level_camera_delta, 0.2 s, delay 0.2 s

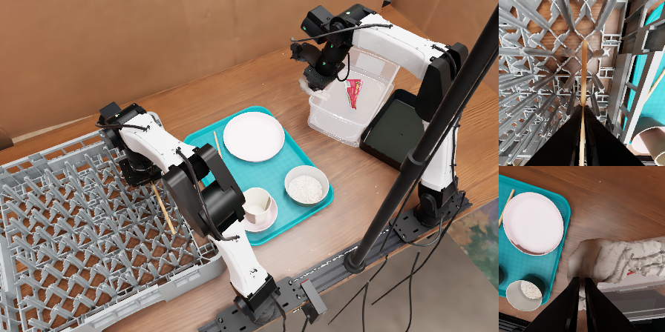R 179 767 745, -17 98 14, 66 0 75, 4. L -243 817 474, -4 100 6, 88 1 47, 6. Camera 941, 0 84 54, 100 0 0

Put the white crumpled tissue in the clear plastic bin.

R552497505500491502496 L505546494496501496494
